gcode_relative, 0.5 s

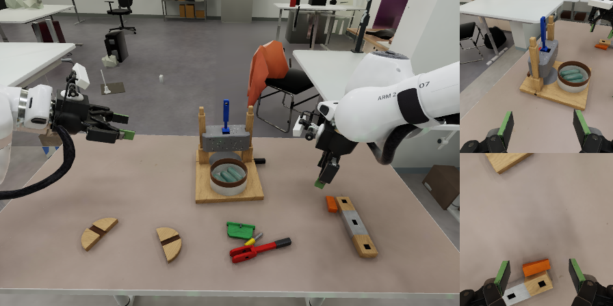R 438 -270 92, 8 13 -99, 93 -37 3, 76. L 472 239 220, 42 -80 -44, -89 -46 0, 81. Camera -78 -1 563, 79 -2 -61, -1 -100 3

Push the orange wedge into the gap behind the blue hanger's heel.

T1 G91 G1 X-13.7 Y-26.2 Z-15.8 A-3.4 B4.7 C6.3 S76.0
T2 G91 G1 X0.0 Y0.0 Z0.0 A0.0 B0.0 C0.0 S81.6
